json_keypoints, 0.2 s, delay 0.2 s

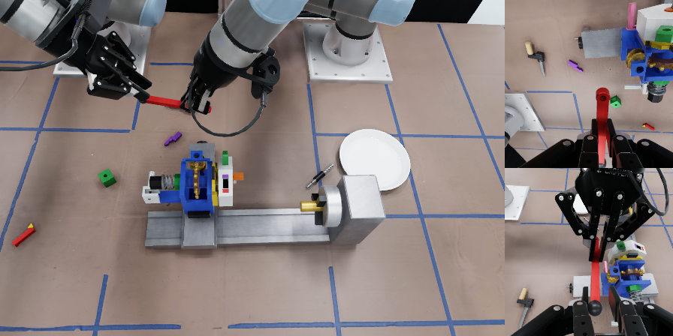R 424 -147 291, 4 65 -76, 100 -2 4, 28. L 428 -69 261, -10 -47 -88, 99 -8 -7, 12. Camera 869 17 792, -49 6 -87, 2 100 5
{"right": {"points": [419.1, -224.2, 382.1, 400.5, -146.1, 289.8, 448.0, -147.0, 291.8]}, "left": {"points": [440.4, -11.9, 366.1, 443.7, -69.9, 260.0, 412.4, -67.4, 262.3]}}

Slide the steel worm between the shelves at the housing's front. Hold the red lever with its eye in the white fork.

{"right": {"points": [420.5, -228.7, 383.1, 400.6, -147.1, 294.2, 448.4, -148.8, 294.7]}, "left": {"points": [440.8, -18.2, 370.7, 437.3, -75.2, 264.7, 417.3, -73.4, 266.3]}}
